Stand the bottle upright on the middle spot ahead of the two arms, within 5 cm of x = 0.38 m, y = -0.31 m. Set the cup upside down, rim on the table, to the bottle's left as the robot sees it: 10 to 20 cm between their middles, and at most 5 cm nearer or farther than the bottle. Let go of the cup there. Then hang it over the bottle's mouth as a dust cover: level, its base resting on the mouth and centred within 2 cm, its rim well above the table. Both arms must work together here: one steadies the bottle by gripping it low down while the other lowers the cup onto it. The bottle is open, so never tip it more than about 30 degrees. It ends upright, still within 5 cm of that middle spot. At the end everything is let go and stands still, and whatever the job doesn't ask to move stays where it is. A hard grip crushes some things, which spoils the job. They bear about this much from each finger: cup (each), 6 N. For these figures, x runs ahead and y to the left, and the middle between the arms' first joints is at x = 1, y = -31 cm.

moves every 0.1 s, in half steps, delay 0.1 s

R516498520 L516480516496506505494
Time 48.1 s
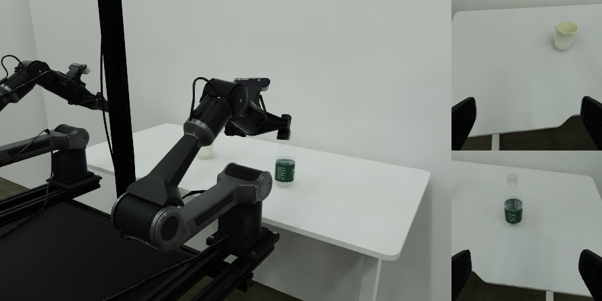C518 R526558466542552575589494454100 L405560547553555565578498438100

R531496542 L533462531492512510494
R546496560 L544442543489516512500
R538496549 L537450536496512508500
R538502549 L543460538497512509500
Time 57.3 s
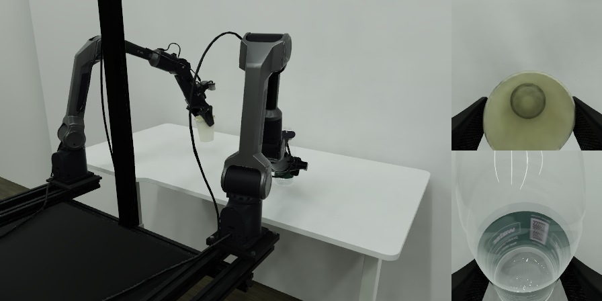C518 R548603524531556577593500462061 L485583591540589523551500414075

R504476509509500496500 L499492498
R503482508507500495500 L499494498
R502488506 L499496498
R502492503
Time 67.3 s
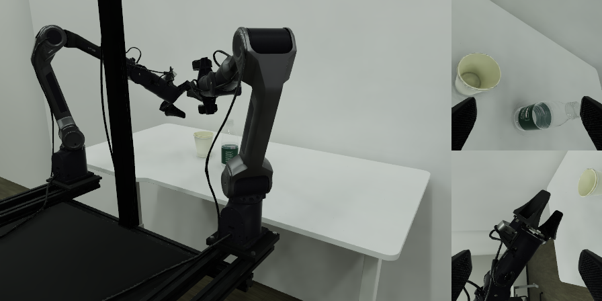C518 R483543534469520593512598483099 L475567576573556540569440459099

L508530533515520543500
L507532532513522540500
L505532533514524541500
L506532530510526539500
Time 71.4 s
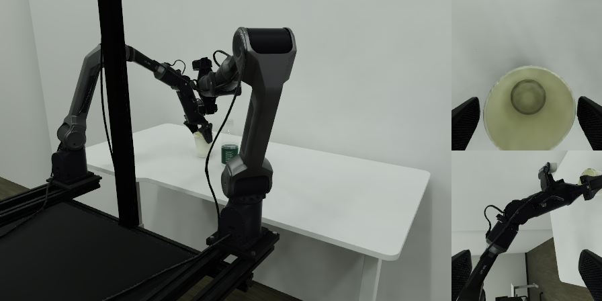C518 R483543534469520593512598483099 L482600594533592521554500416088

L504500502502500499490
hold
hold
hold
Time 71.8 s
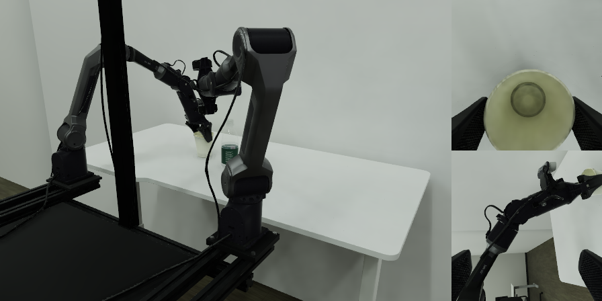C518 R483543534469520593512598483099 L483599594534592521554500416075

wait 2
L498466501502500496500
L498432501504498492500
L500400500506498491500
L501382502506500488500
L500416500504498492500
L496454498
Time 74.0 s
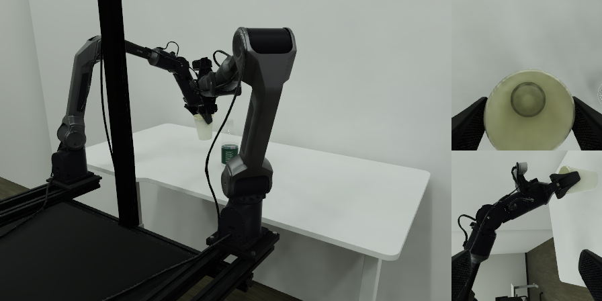C518 R483543534469520593512598483099 L483582595539589525555499417075

L488462462497474468500
L493460458495472465500
L493460458494474463500
L490460458493474461500
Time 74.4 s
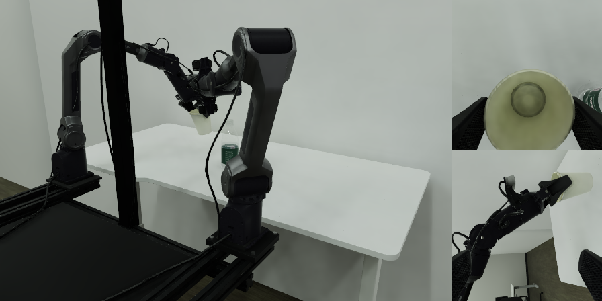C518 R483543534469520593512598483099 L480575589549582530566488426075

L490460458490476461500
L492460457489476459500
L492460457487478460500
L492458457486478459500
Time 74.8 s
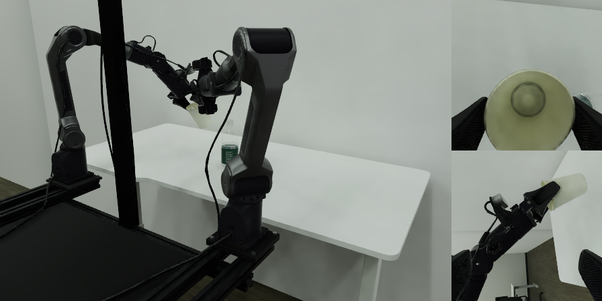C518 R483543534469520593512598483099 L478567582560572535572470437075

L490462458484480460500
L492466460484482460500
L492470460482484459500
L492474460482486459500
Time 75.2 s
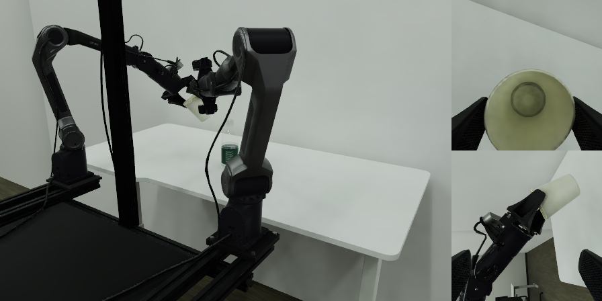C518 R483543534469520593512598483099 L476560576571560538570449450075

L491476462482488459500
L491480462479488459500
L492482464479490459500
L492484464476490458500
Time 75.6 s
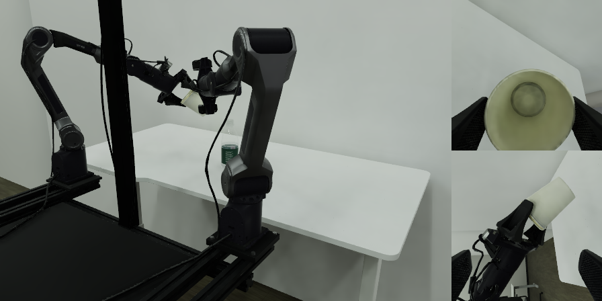C518 R483543534469520593512598483099 L474556570579547538560430461075

L492484464476492458500
L491486465473492458500
L491486465473494458500
L492488467473496458500
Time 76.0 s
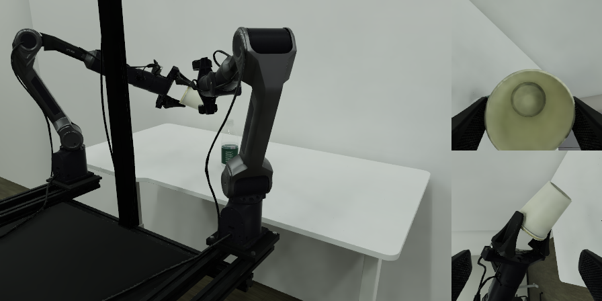C518 R483543534469520593512598483099 L473553564586535537547416472075

L492488467474498459500
L489486466473500460500
L489486466473502460500
L489488466473504460500
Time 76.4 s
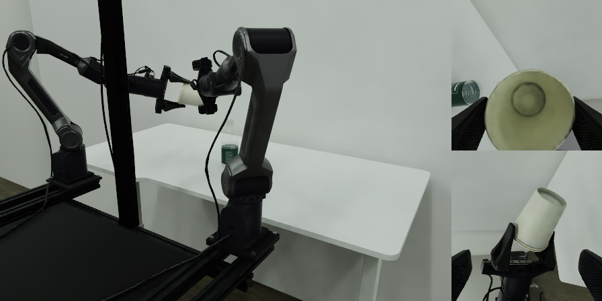C518 R483543534469520593512598483099 L471551559591521535527404488075

L493492476484504473500
L494492477486504476500
L494492477485506479500
L491494477485506479500
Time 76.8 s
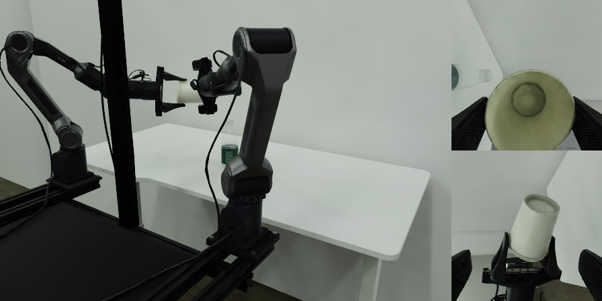C518 R483543534469520593512598483099 L470549555594508532508400501075

L493496483490504485500
L494498485493504486500
L494496485490504485500
L493496483486506483500
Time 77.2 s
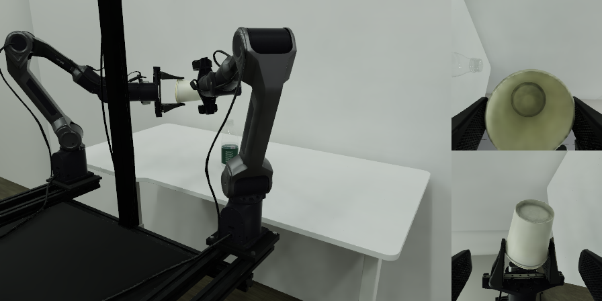C518 R483543534469520593512598483099 L469548552595502530500400507075

L492500481486506483500
L495502486491504487500
L499504491495502493500
L501508497
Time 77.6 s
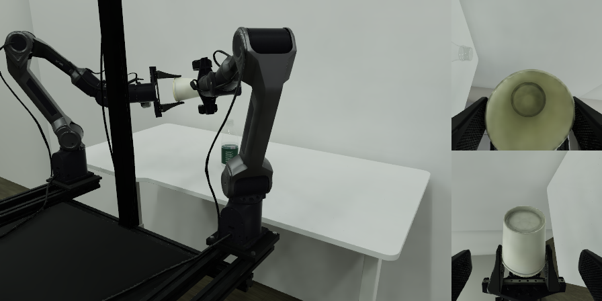C518 R483543534469520593512598483099 L468546550596494528490402515075

L499512498
L500512500
L498512501
L498510501
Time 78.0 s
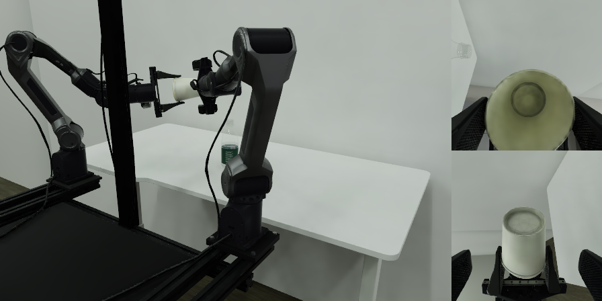C518 R483543534469520593512598483099 L468546549596494527489402515075

L500506500
hold
hold
hold
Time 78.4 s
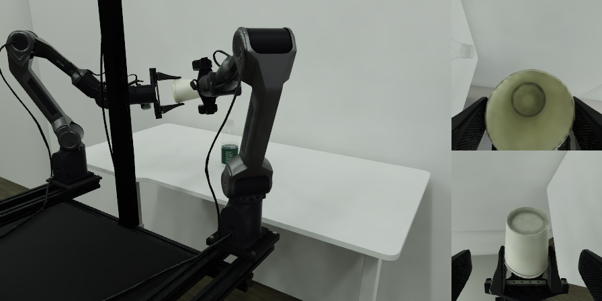C518 R483543534469520593512598483099 L468547549596494528489402516075

hold
R494506523500502500488
R491510543501502502488
R488508547501502502495
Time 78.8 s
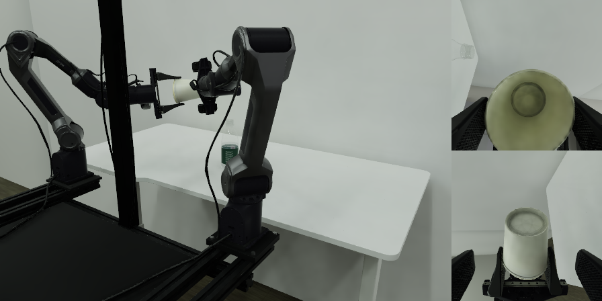C518 R483544536470521593513598483091 L468547549596494528490402516075

R489502544502502503492
R490500538502502503492
R492500535
R496498522
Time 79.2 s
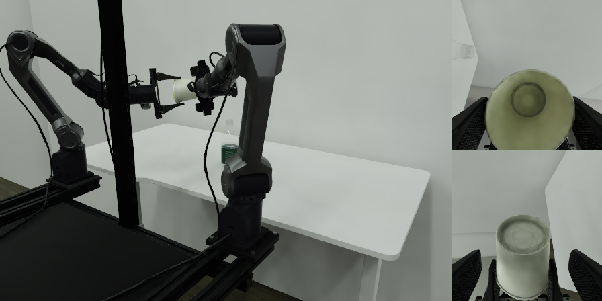C518 R481545542470521593513597482081 L468547549596494528490402516075

R496496519502500503495
R498496518502500503495
R496496519
R496498515
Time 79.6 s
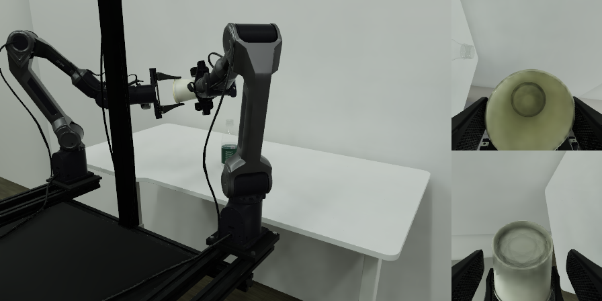C518 R480546546470522593512598481076 L468547549596494528490402516075

R496498515
R494496516
R496494512
R497494507
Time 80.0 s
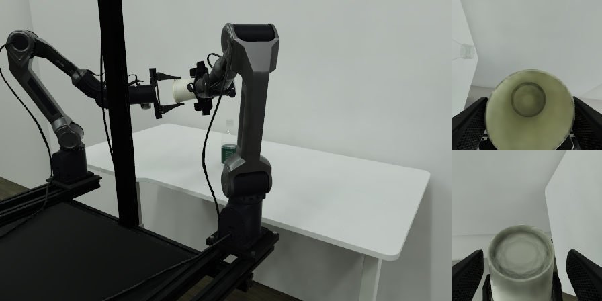C518 R480547549470522593512597481076 L468547549596494528490402516075

R498494504
R498494504
R499494503
R499494503504502502480
R498494501502502503480
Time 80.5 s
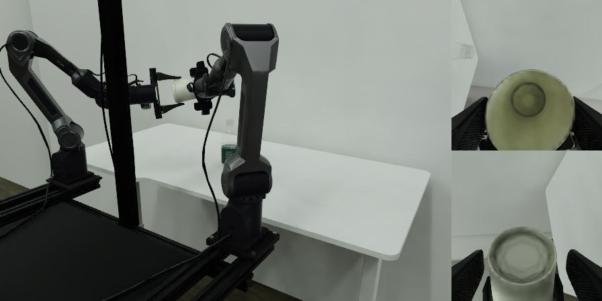C518 R479547549470521593511598481076 L468547549596494528490402516075

R498498501501500502491
hold
hold
hold
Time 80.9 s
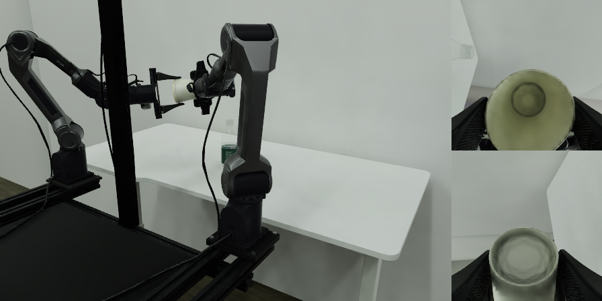C518 R479547549471521593511598482058 L468547549596494528490402516075

hold
hold
hold
hold
L500500500501500502526
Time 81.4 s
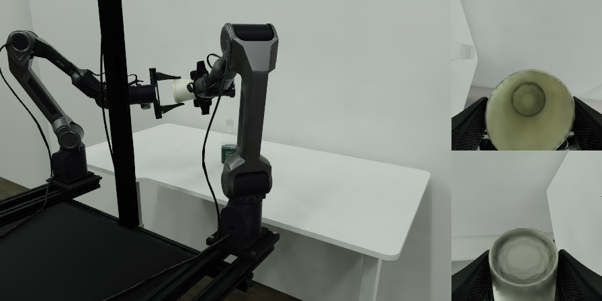C518 R479547549471520593510598482058 L468547549596494528490402516075

L500500500501500502526
L500500500500500500514
hold
hold
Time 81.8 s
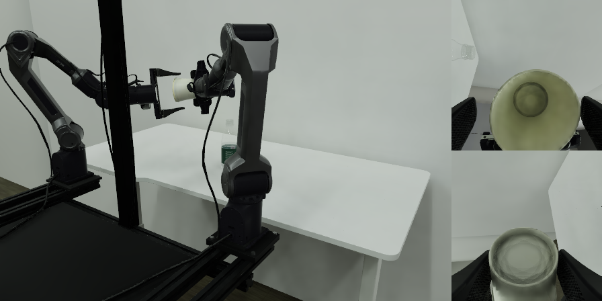C518 R479546549470519594509598482058 L468547549596495528490402515099

hold
hold
R504500485502498482500 L472504495511500509500
R510498472505494468500 L442506489521498520500
R507506475505492458500 L432514500528492530500
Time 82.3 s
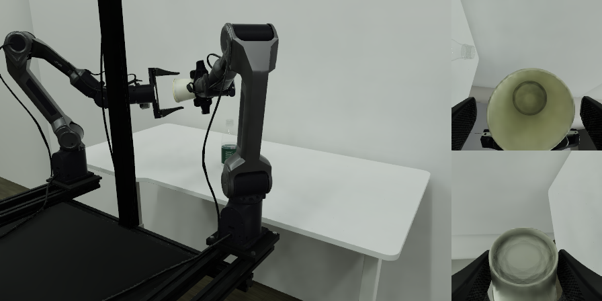C518 R480546549470520593515598484058 L466547549596495528491401513099

R504518485505492455500 L435524515530488533500
R496534505504490453500 L445526533527482532500
R494544519504490453500 L448526541524480532500
R488556535503490454500 L453526545524480532500
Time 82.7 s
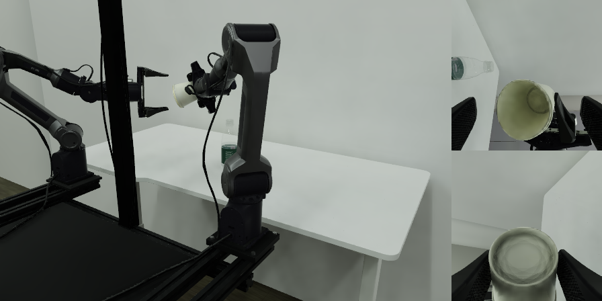C518 R480547548470523593539591490058 L455549551594506533508400497099

R483554543506488452500 L454522549523478530500
R481548550509488453500 L455514551523478530500
R482546551510488454500 L457512551524478532500
R480546552509488457500 L459510550524480535500
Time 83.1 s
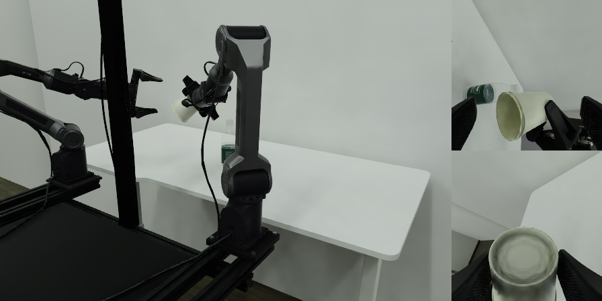C518 R477558555471529591564577496058 L447553558587517546525404488099

R482546551509488457500 L461510546524482535500
R482546551509486457500 L464510539522488536500
R480546552509486457500 L468512534523490537500
R480548552508486458500 L474512530522496539500
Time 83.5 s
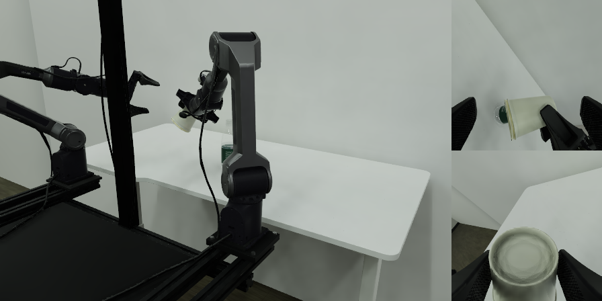C518 R474566563471533590580560504058 L442556565579526555542411481099

R480548552509486457500 L478514528521498541500
R482548551509486457500 L480516524519502542500
R481550550508484458500 L481520522517504542500
R482554549508484458500 L485520520515506543500
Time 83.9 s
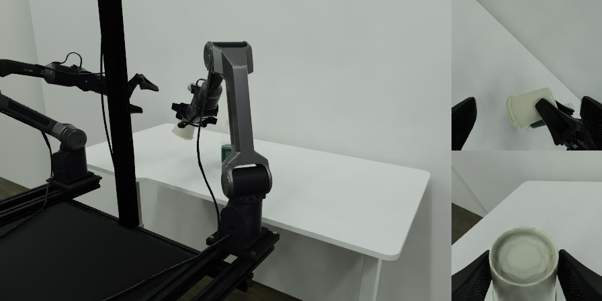C518 R470574572471536589592537515058 L438558569572536559560425472099

R482560549505484458500 L486520519515510543500
R486574539504486461500 L487518516514512541500
R489582530502486464500 L487518514513512540500
R494562516501492477500 L492512510505508525500
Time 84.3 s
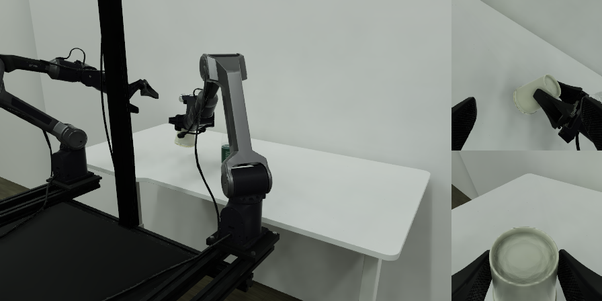C518 R467584580471538588596514526058 L436562571565548559574445462099

R498546508503496486500 L492512510505510525500
R499536506504498492500 L492514510509514530500
R501530504 L494516509508516536500
R501528504503500498500 L492518510508518536500
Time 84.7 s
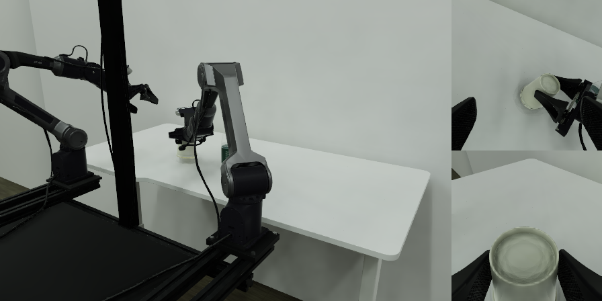C518 R466596581471543586595501531058 L435564572561556556579460455099

R502514503 L491518511506518537500
R502502503 L491520511507522539500
R502494503502502503531 L492520510505522535500
R502494503501502504531 L491520508505522535500
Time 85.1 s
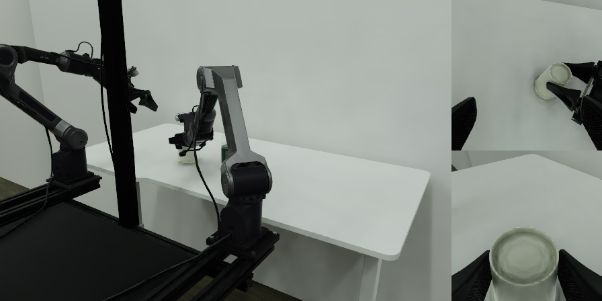C518 R466600581471543586595499532065 L434568573553567552579482442099

R506472481501502504518 L493516507503520529500
R509452460 L493514507502518528500
R512436443 L493512507503516525500
R517436433 L507514507500514517500
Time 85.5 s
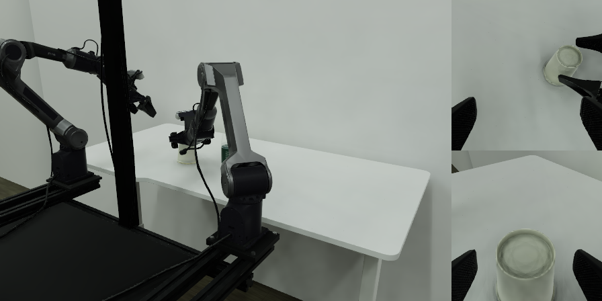C518 R467596578471543586595499533089 L433571574547575547573496432099

R521446425503500505500 L523518509498512511500
R524456423 L533520509497510507500
R529472422 L539518507498510504500
R532484420 L543516509498510501500
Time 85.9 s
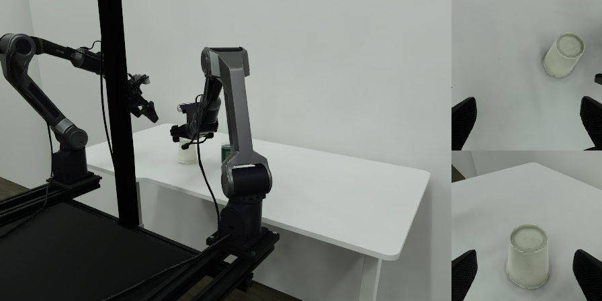C518 R470589568471542586594499533089 L435575574544579542569500428099

R533494417502502503500 L543512509498510501500
R537500416502504503505 L543514509499508503495
R541500418502506503505 L545514508498508501495
R542500420503506505500 L545514508498508501500
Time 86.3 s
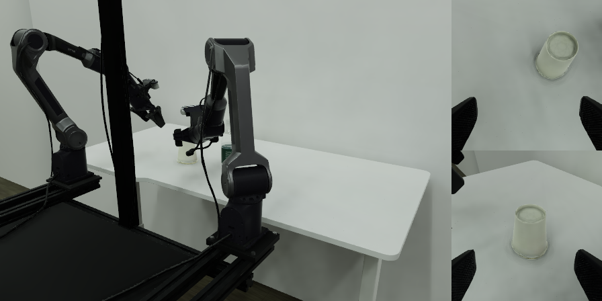C518 R474588554470541586594499533092 L441580575544582537564500423098

R554508431505510504500 L546516510498508501500
R566514440505514504500 L547516509498508501500
R570516450504516502500 L545516508498506501500
R576522477504520502505 L543516507498506501495
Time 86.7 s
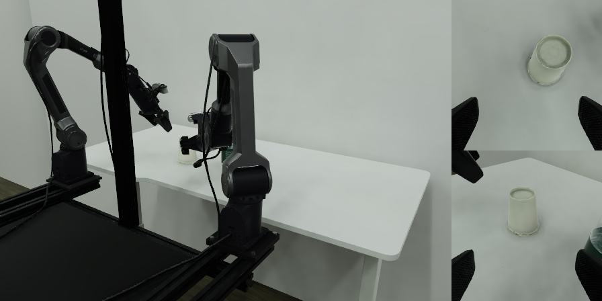C518 R482590541473540588595500530094 L448584576543584532560500420095

R580528500504522502505 L545516508498506501495
R578532514504522502500 L542514508498506501500
R557530509500518500500 L532508507
R547526509498514501500 L526504506500502500500
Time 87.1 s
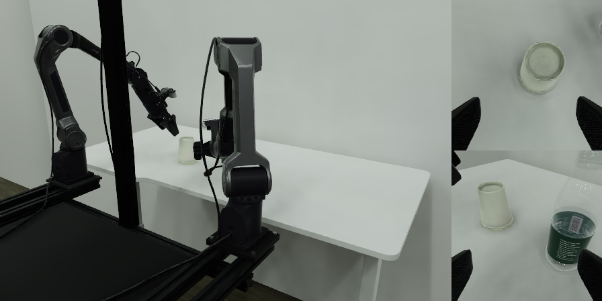C518 R493593541481537591598500520098 L454587576543586529557500418091

R543524509498512501500 L525504507500502500500
R542522512500514500500 L523504506
R535518512501512502500 L521504505500502500500
R530514511501510502500 L519502506
